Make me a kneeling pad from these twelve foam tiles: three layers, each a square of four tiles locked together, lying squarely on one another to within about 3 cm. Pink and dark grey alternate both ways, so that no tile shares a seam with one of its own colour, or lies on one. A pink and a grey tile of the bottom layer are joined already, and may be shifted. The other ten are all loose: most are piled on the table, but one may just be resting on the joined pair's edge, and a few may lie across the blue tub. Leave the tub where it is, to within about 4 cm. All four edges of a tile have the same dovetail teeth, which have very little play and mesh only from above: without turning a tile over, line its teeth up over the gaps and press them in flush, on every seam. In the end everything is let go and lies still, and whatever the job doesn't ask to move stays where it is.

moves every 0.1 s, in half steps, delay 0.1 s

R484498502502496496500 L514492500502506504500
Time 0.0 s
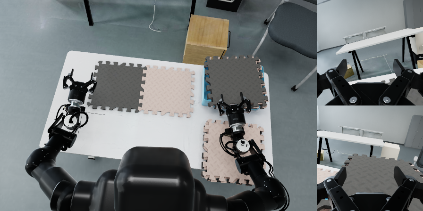C569 R592755372493503600599487507089e605722254 L413750398509496600403475508088e395723280

R466496504503490492500 L530482498505510507500
R441492509502482486500 L552468498508518513500
R425488511504478479500 L568460496510524517500
R400484510507470473500 L586448496513532523500
R384484506508464469500 L602440494515536526500
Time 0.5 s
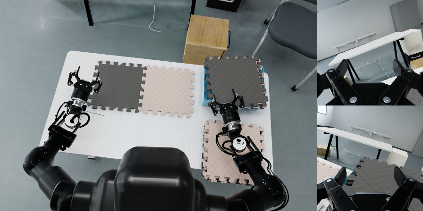C569 R579753373480502598594472520089e605721257 L425744397525493597409464521088e393721281

R375484499510460465500 L609438481518540530500
R372486493512456462500 L613446466516544534500
R379490484514454462500 L609458455517544538500
R389492479515454460500 L609462449519546538500
R404498471515454460500 L595480436517546540500
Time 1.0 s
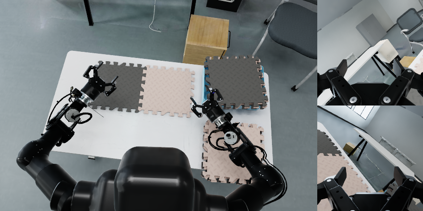C569 R547750371445506583564440547089e603718265 L454732389562494578439434543088e391713284

R411500466514454462500 L582490428517544542500
R431506464513456460500 L565506422517542544500
R443506462515454458500 L556512417517542544500
R463510462513456458500 L538526415516540546500
R475512463513456458500 L526532412516540546500
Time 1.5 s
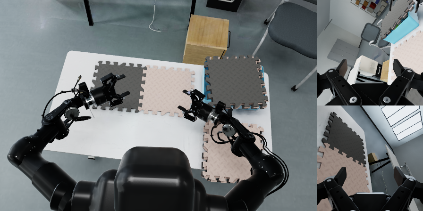C569 R528752361420524555514418555089e602712273 L473733368587515547490412547088e388704286

R496514464513456456500 L502542413514540549500
R508512467513458456500 L486548413514538549500
R529510474513460454500 L466552419514536551500
R542508479510460452500 L456554419514536551500
R561500491510464450500 L436552423514534553500
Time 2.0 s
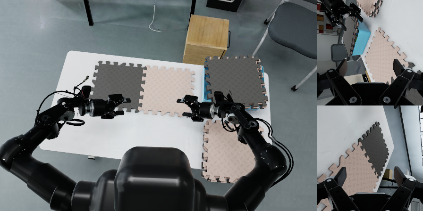C569 R529757351420554525458419541089e601701280 L471747345583552520546416528088e384694282

R572496495510464448500 L424554424512532553500
R589496503508466447500 L409550432514530553500
R596496509508468447500 L402546435514530553500
R619506516507468441500e396342559 L392538442512530553500
R652514522508464429500e357376567 L389532445512530551500
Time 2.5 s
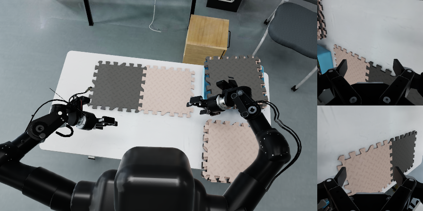C569 R545759349442581510422441520089e595683288 L448761327552585508585448499088e379685274

R685512534510466418500e366416558 L390524455516528548500
R703498548512466412500e394452543 L394520454516526546500
R681492551513470420500e425484529 L411512462513522541500
R626496543509480442500 L426508469512520535500
R559520521503492473500 L447520480509516525500
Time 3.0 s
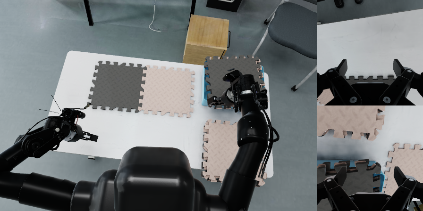C569 R579763356489599508401489498089e577672297 L422766317515598513595489471088e377677265

R533538508500496484500 L466532484504510516500
R514534502501496492500 L485532490501504506500
R504526500 L499526492
R500514498 L502516496
R498506498 L500506498
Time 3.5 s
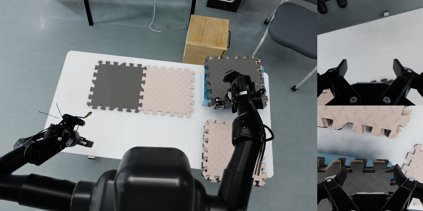C569 R586770358499600509400500494089e575677299 L415772314506598516594500465088e377676263

hold
hold
hold
R496508500
R494516501
R498518498
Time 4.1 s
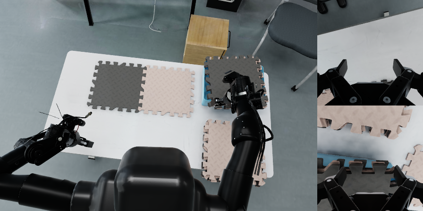C569 R586771358499600509400500494089e575678299 L415772314506598516594500465088e377677263

R500514500
R500508500
R500506500
R500504500500502500472
R500502500500502500472
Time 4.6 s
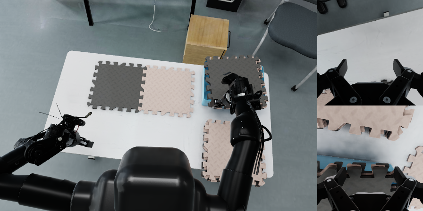C569 R586773358500600509400500495084e575680300 L415772314506598516594500465088e377677263

R498500500500500500482
hold
R496502498
R498502498
R498502498
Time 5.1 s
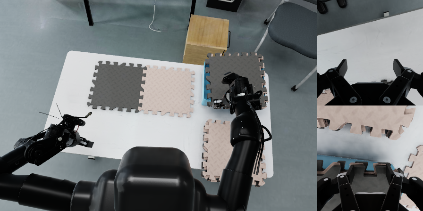C569 R586773358500600509400501495062e574680300 L415772314506598516594500465088e377677263

hold
hold
R498502498498500500524
R498502498498500500524
R504500500500500498515
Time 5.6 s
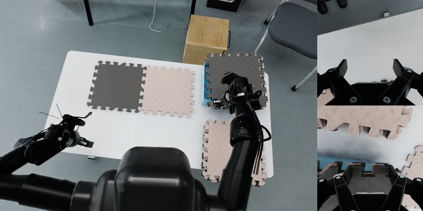C569 R584773358499600509400499495077e574680300 L415772314506598516594500465088e377677263

R508498499
R506498499
R504498502
R504496503
R502492502
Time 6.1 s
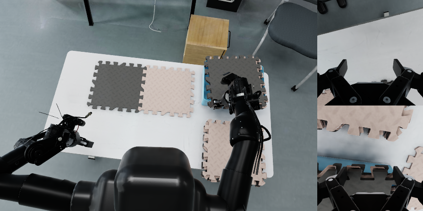C569 R585774358500600508400500495086e574680300 L415772314506598516594500465088e377677263

R502488500
R500482500
R500480500
R500488500
R502496500
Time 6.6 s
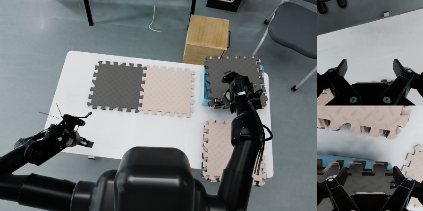C569 R585770358500600509400500495086e574678299 L415772314506599516594500465088e377677263

hold
hold
hold
R503508508
R504518516500502500500
R501522510
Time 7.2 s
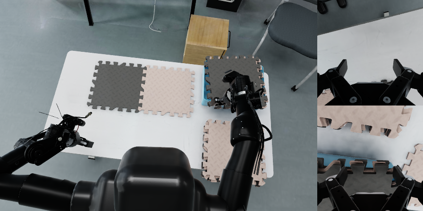C569 R586771359500600509400500495086e574679300 L415772314506599516594500465088e377677263

R498520502
R498514500
R496512500
R496508502
R496506502
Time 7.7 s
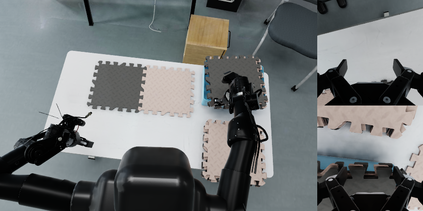C569 R586775359500600508400501496086e574685300 L415772314506599516594500465088e377677263

R496502502500500502475
R496502502500500502475
R496502502500500500484
R496502500500500500488
R496502498500500502488
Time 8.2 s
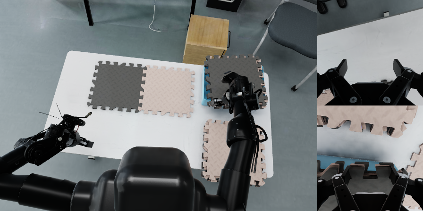C569 R586775360500600509400501496074e573686300 L415772314506599516594500465088e377677263

R496502498500500502488
hold
hold
R498486496500498500490
R499470492
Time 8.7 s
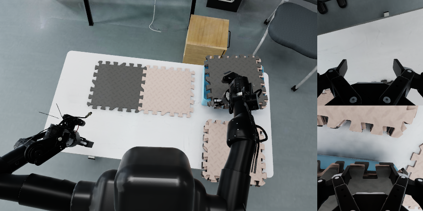C569 R586775359500600508400500496073e574684300 L415772314506599516594500465088e377677263

R508466467500488500490
R519468441502478500490
R523476407500470500490
R523482390500462500490
R510488384500458500490
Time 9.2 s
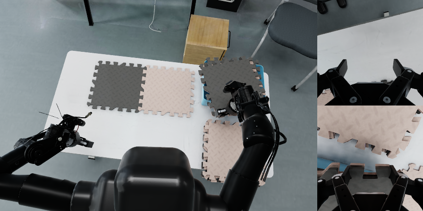C569 R588770344498600508403500475073e580665294 L415772314506599516594500465088e377677263

R500490385500456502490
R488492397500456502490
R481494406502456500490e534462448
R464496418502454502490e523470457
R453496427500456504490
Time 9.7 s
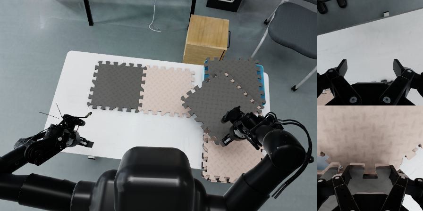C569 R586769316496600506423500436073e588651281 L415772314506599516594500465088e377677263

R444496438500454500490
R435496445502454500490
R420498457502452500490
R411500466500452500490
R399514478500452500490
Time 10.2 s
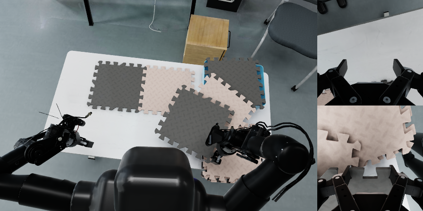C569 R568769301493600503457500410073e584647280 L415772314506599516594500465088e377677263

R390526487500452500490
R410556489498462500490
R437580493500472498490
R469586496500486498490
R490584497e495584541
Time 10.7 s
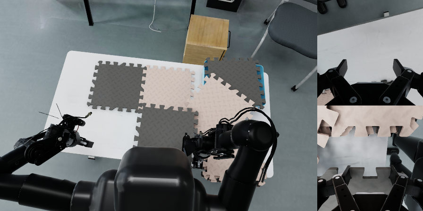C569 R546781298492600501489500401073e570656293 L415772314506599516594500465088e377677263

R502572500e505572528
R502560500
R506542497
R505530495
R506516497
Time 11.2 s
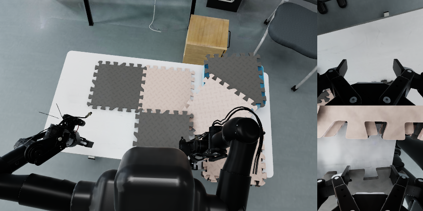C569 R545796299491600502491501400074e568671300 L415772314506599516594500465088e377677263

R506506497
R506502499
R506502499
R506502499
R506500499
R504500500
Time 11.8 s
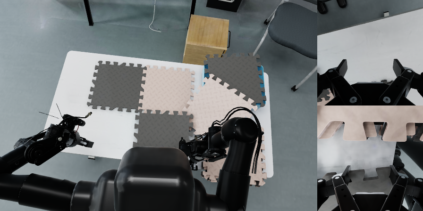C569 R545797298492600501491501400073e568673300 L415772314506599516594500465088e377677263

hold
hold
hold
hold
R496500500486504502490
R490500501472508503490
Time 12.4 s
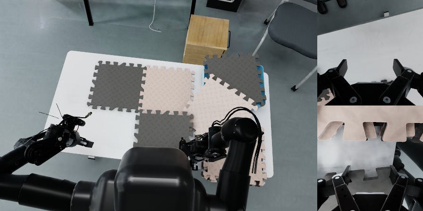C569 R545797298492600499490498401073e568673300 L415772314506599516594500465088e377677263

R493502507484506502490
R497506508
R498504502
hold
R496500502
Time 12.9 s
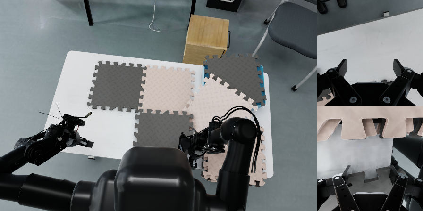C569 R545798298490599489487488402073e568674301 L415772314506599516594500465088e377677263

R496500502
hold
hold
hold
hold
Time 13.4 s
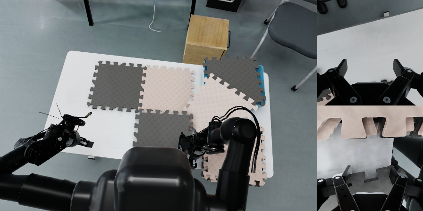C569 R545798298491599489487488402072e568674301 L415772314506599516594500465088e377677263

hold
R502500502486502504490
R502502502475504507490
R505506505484504504490
R507508505
